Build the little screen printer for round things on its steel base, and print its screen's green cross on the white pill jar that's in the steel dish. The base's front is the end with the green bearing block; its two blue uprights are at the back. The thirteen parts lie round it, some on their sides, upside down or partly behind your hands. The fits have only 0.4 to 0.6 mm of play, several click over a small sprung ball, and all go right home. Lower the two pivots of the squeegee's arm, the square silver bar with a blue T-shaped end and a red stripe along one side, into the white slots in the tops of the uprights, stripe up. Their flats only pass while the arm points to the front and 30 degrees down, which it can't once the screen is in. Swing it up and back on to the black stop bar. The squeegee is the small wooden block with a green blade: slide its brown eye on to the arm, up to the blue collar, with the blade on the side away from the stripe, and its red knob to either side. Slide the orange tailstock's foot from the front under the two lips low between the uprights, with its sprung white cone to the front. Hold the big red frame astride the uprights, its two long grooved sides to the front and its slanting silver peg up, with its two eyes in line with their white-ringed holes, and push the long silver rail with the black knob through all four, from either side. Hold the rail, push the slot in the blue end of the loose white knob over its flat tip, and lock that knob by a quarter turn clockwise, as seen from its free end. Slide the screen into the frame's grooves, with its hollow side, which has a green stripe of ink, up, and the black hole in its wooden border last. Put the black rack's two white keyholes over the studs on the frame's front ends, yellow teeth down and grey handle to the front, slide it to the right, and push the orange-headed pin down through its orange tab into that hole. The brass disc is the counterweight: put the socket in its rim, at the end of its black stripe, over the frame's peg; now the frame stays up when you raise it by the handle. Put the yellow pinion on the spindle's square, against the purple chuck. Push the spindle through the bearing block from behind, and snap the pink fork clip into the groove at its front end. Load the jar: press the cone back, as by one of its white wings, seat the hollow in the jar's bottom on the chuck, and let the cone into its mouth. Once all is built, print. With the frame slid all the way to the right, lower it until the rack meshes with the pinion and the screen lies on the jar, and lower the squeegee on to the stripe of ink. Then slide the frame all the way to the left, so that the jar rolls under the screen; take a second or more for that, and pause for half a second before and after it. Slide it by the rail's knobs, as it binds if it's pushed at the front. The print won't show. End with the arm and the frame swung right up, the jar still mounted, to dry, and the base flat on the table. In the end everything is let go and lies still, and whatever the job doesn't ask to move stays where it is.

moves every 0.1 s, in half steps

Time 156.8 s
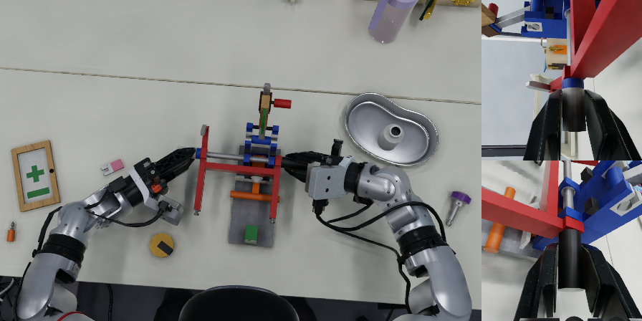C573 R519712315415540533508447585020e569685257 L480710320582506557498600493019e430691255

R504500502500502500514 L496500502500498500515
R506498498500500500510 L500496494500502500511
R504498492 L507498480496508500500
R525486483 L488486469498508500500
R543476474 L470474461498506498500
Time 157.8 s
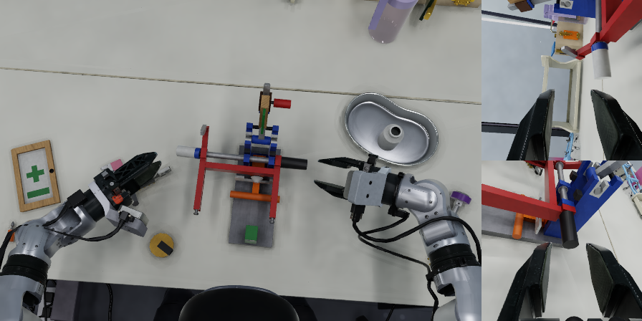C573 R531705309413536533519462591031e575680250 L465702314577502564507599487032e423682246

R528480467465512528500 L460484496480474469512
R526478467465512530500 L460484500480472469512
R524476467465512530500 L462486500480472469519
R524476467465512530500 L460490500480472469514
R524476467465512530500 L460492500480474467519
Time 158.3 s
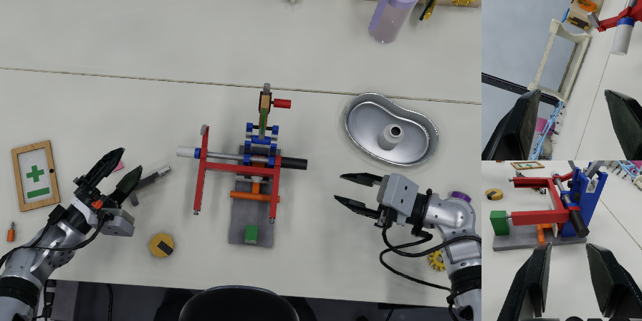C573 R539701301410527534533492594031e579675242 L455700313560497580533592478059e420679240

R524478467465512530500 L460494500480474467513
R522478469463510530500 L460498500480472469519
R522480469463512530500 L462502500480472469513
R523482471463512530500 L460504500480472467507
R523482471465512530500 L460506498480472467500
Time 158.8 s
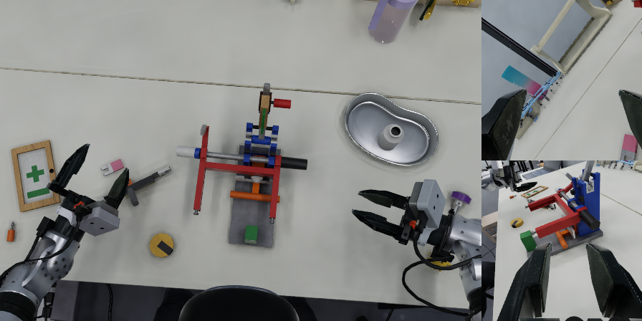C573 R544697294409517537540525588031e581668237 L446700313540498592559577476081e419677235

R519484477465512530500 L460508498480472469500
R517488479463512530500 L460510498480472469500
R509494488475508519500 L460512500480472469500
R504498494488504509500 L460514498478472469500
R500502496 L460516498478472469500
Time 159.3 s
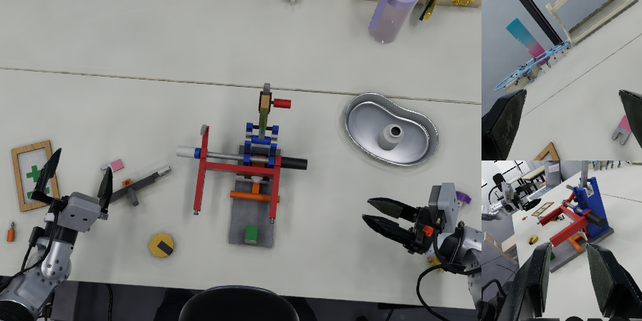C573 R547694292409510540540545580031e581664235 L436702313518506598580558482081e419674233

R502506496e500510492 L460518498480472467500
R504506498e502512492 L460520498480472467500
R502508498 L460524496480472469500
R502506500 L460528496478474469500
R502504498 L460528496478474469500
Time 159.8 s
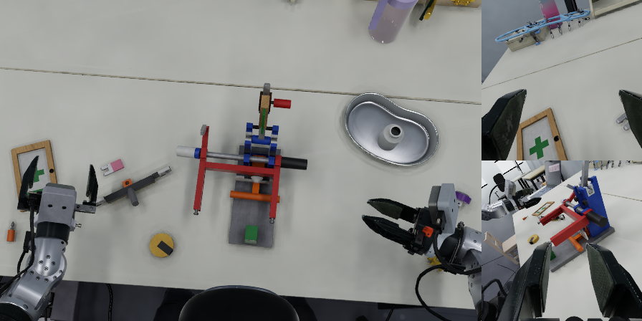C573 R547694292409510540540546579031e581666234 L426706314498518598594535495081e419672232

R502504498 L460530496478472469500
L460532496480472469500e502508496
L458536498480472469500e502514498
L456536500480472469500
L452542498481472471500
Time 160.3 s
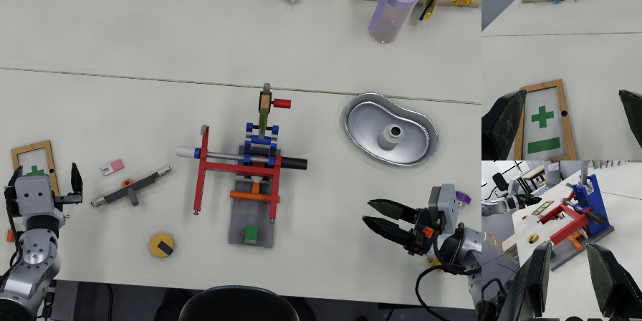C573 R547694291409510540540546579031e581666234 L417712314483535592598513513081e419673233

L454544498481474471500
L468534498487482481500
L474534497491490488500
L478534499494496494500
L478532501496496496500
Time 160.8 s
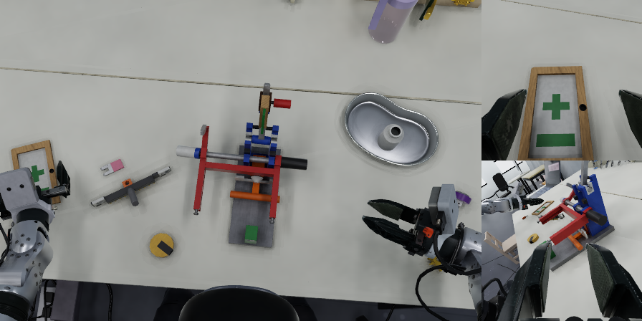C573 R547694291409510540540546579031e581666234 L410718315477544587597502524081e419676235

L482530499
L486526497496500498500
L488522499
L490520499498500500500
Re500510494 L490520501
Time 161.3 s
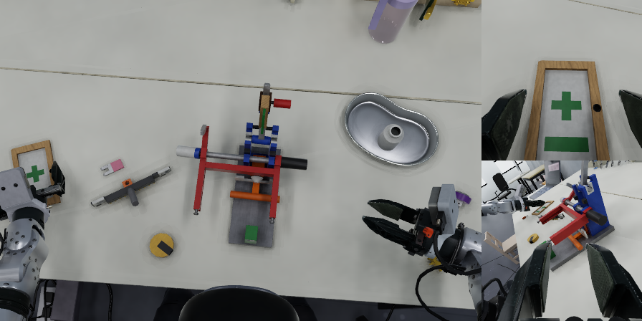C573 R547694291409510540540546579031e581666234 L407722315476546586596499527081e420679236

Re500510494 L490520499496500500500
L494516498
R500496502 L498512496
L502508498
L504506498
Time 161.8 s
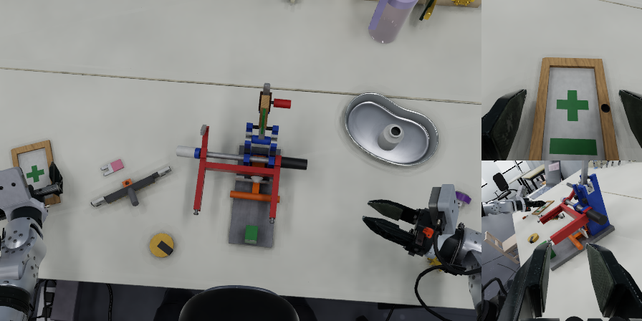C573 R547694291409510540540546579031e581667233 L405724316476547585596499528081e420680237

L504506498
L504506498
L502504498
hold
hold
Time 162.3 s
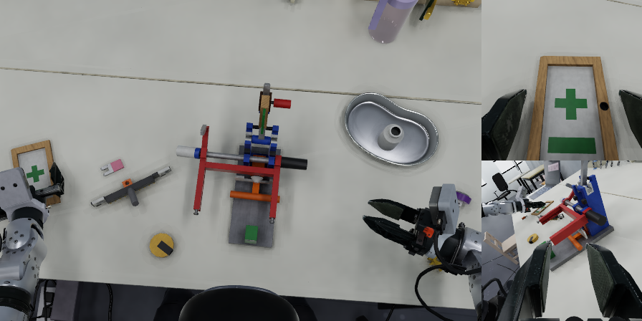C573 R547694291409510540540546579031e581667233 L406724315477547585596499527081e421681237

hold
L497508512
L493514524
L490520533500502502500
L487526529
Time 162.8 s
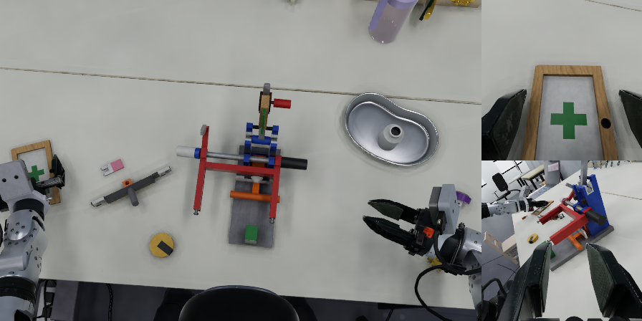C573 R547694291409510540540546579031e581667233 L405726320477546586597499526081e422684241

L489524521
L491518514
L493512510
L497508510
L498506506
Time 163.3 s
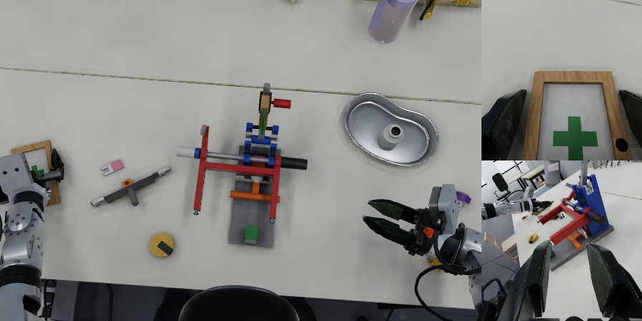C573 R547694291409510540540546579031e581667233 L403729324477546586597500526081e424686245

L500506504
L502506502
L504506502
L504504500498500500460
L504504500498500500460
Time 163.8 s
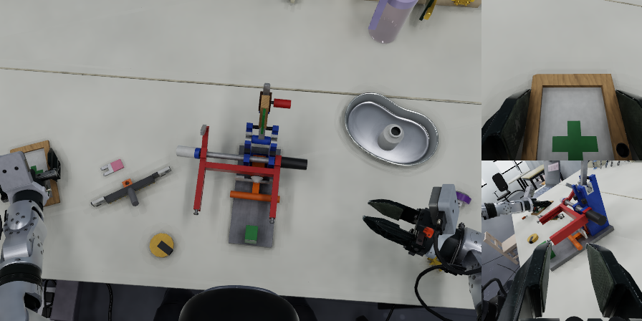C573 R547694291409510540540546579031e581667233 L403729324477546586597500526071e424687246

L506504500498502500460
L504504500498502498460
L502504498498502500460
L502496498
L502488498
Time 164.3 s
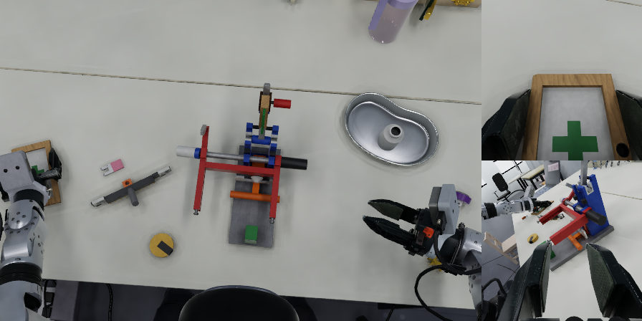C573 R547694291409510540540546579031e581667233 L404729324477546586597501525071e424686246

L500468498
L498446500
L496450504506498498490
L499462510508498498490
L494478508508496498490
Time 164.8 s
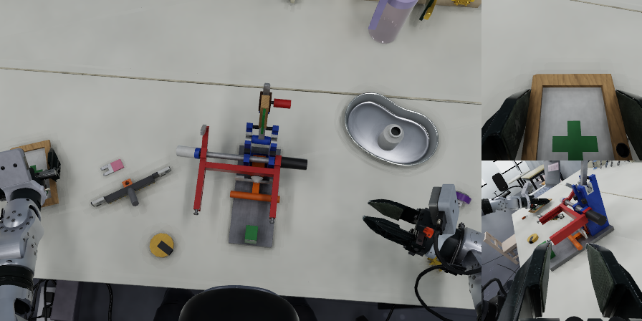C573 R547694291409510540540546579031e581667233 L405725323479549585597501523071e422682244

L492480506506496500490
L490478506508496500490
L492480506506498500490
L492484506506498500490
L494488504
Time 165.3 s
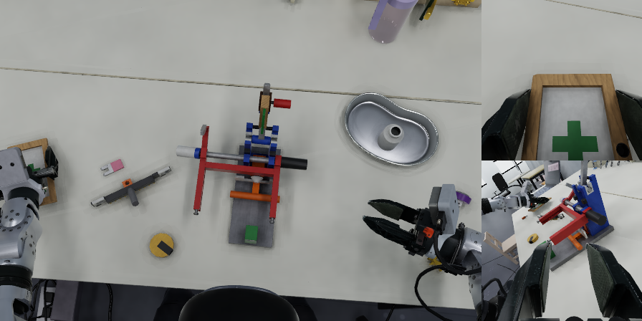C573 R547694291409510540540546579031e581667233 L404723323478548585597501525071e422682244

L496492504
L500496502
hold
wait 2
L504492498500508502490
L508486494500514502490
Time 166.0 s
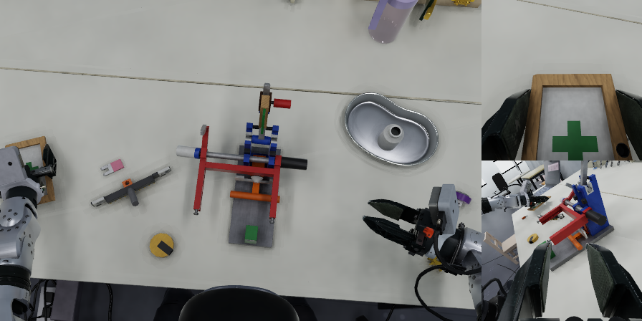C573 R547694291409510540540546579031e581667233 L404721324479547586597501523071e421681243

L523478477500528502490
L538474464500538500490
L556468457502542498490
L566466457504544496490
L549474476506530496490
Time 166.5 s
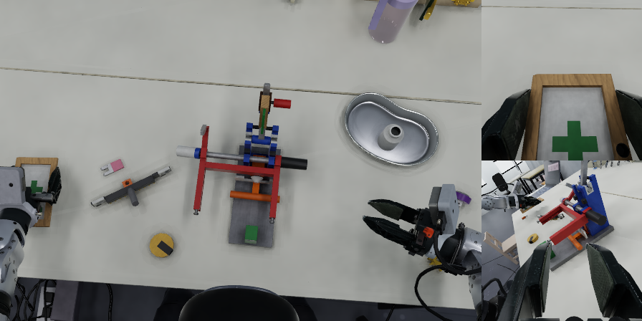C573 R547694291409510540540546579031e581667233 L412717314503548587600502496071e418671236

L549474478508528496490
L554478467506530498490
L546486466502526500490
L553478473506526498490
L558480467504530498490
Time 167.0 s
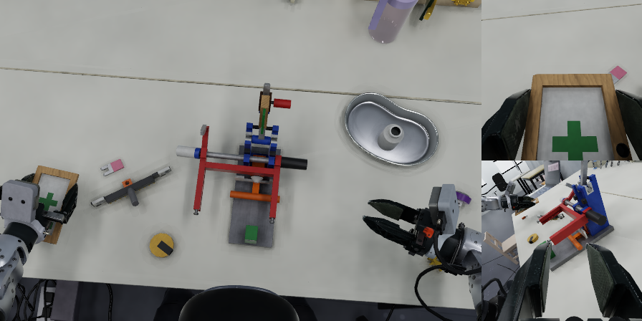C573 R547694291409510540540546579031e581667233 L423713307521547586597501475071e418665232

L552486467502526500490
L557482471506528500490e501490480
L562486467506532500490e501496476
L552492465502528500490
L556494465502528502490
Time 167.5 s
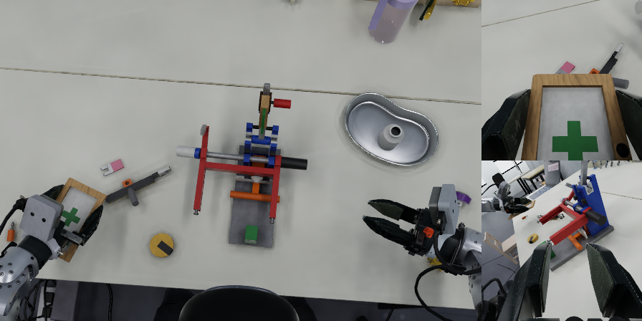C573 R547694291409510540540546579031e581667233 L436711300540546579589501454071e418661229

L562494461502530502490
L554496465502526500490
L556498465502528500490
L562500461500530500490
L556504461498526500490
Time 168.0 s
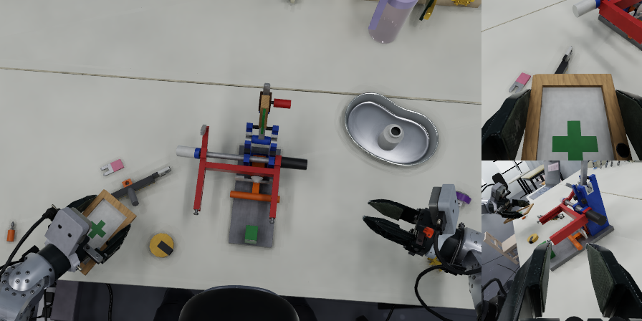C573 R547694291409510540540546579031e581667233 L448709293556544570577503437071e419660228

L560504465498526500490
L566504465500530502490
L560508465498526502490
L560510463496526500490
L566512463496528500490
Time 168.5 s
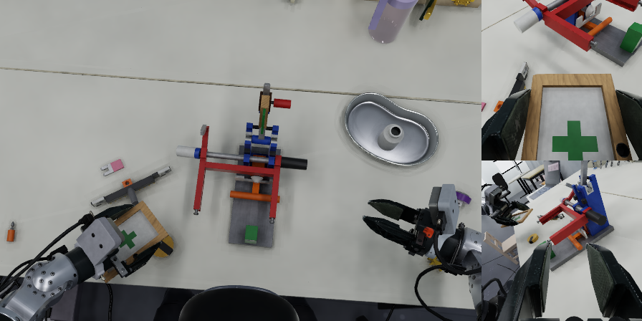C573 R547694291409510540540546579031e581667233 L464708287571544555559504419071e419659231

L558512467496526500490
L560516465494526500490e499512522
L564518465492526500490e497534512
L556524463490522501490
L558536455484524501490
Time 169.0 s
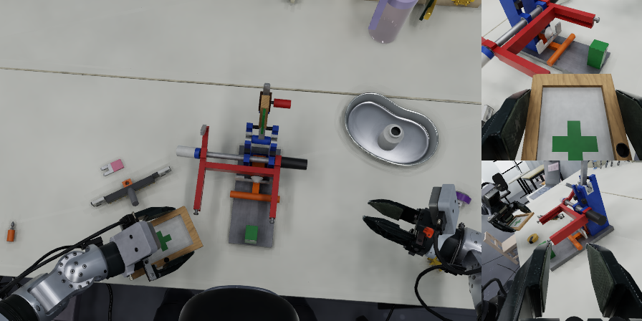C573 R547694291409510540540546579031e581667233 L479707284581542540541508409071e418663237

L566534457486530503490
L560528463488528503490
L560532463488530505490
L564530467490532504490
L559524473492528502490
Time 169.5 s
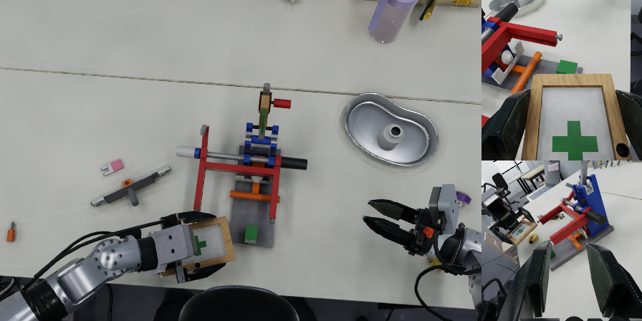C573 R547694291409510540540546579031e581667233 L493709281588543521519507402071e420678242

L547528474490526504490
L543524478492524504490
L541520484494522502490
L533520484494520502490
L523516487494514502490
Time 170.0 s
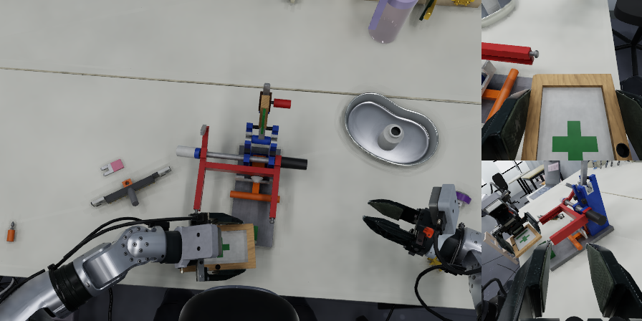C573 R547694291409510540540546579031e581667233 L502712279590544506504506400071e425685250

L519512489496514502490
L518510491496516502490
L520510493496516500490
L520512493496516502490
L520510493496518502490
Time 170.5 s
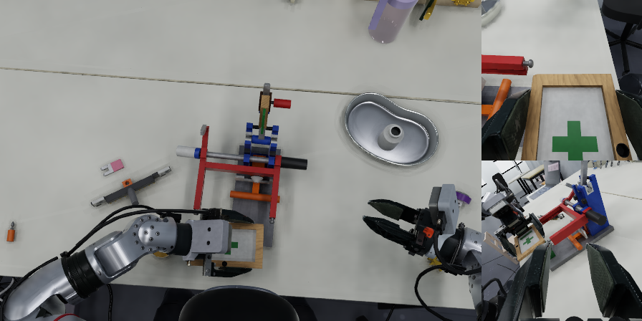C573 R547694291409510540540546579031e581667233 L505713279589545496493505400071e428688254

L518508493498516500490
L512508491496510500490
L510506492498506500490
L510502492
L507502490
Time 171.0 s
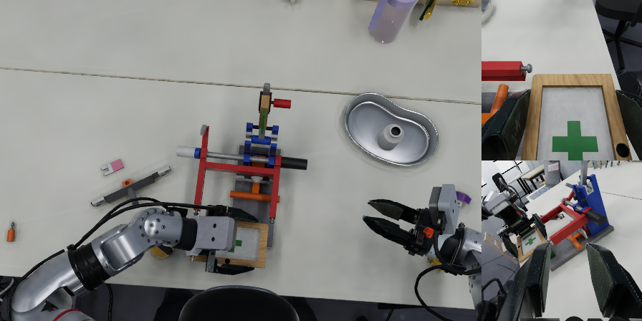C573 R547694291409510540540546579031e581667233 L506713280589546492489505401071e430688257

L505504490
L507502490
L506502492
L504502494
hold
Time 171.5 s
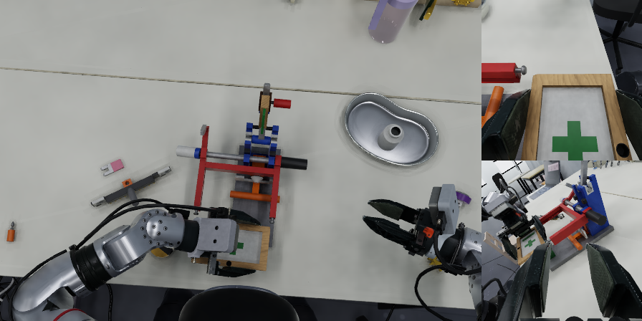C573 R547694291409510540540546579031e581667233 L507714279589545491488504401071e430689257

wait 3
L500500504
L501502510498498500490
L501502516
L501500520
L501500516
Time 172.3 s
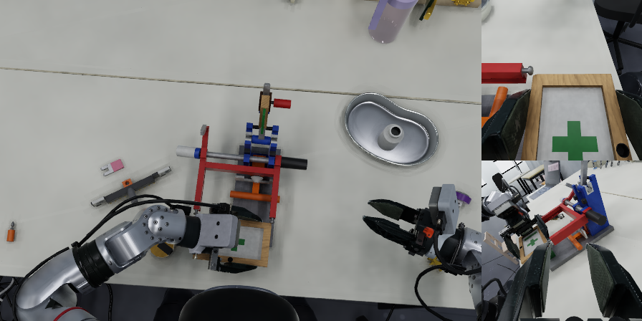C573 R547694291409510540540546579031e581667233 L508714281589545491488504401071e431689258

L499500514
L499500510
L501500510
L501498510
L501498512
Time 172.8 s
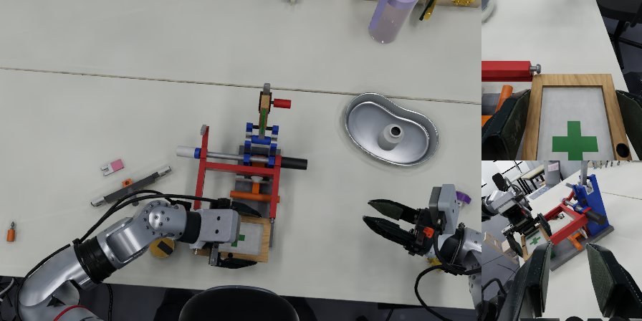C573 R547694291409510540540546579031e581667233 L507714282588546491488503401071e432689259

L501498514
L501496516
L501498520
L501498522
L501498516
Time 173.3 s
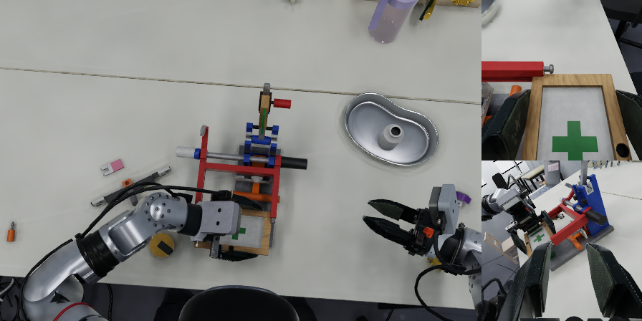C573 R547694291409510540540546579031e581667233 L508714285589545491488503401071e433690261

L501498514
L501498516
L501496520
L501496518
L503496520
